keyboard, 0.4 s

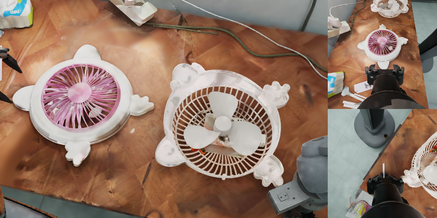R 268 972 263, 0 100 -1, -37 1 93, 7. L -360 927 576, 43 90 -4, -11 0 -99, 86. Camera 986, 0 87 48, 100 0 0

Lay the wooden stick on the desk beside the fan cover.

R> d1 r2 w1 z14 L> x1
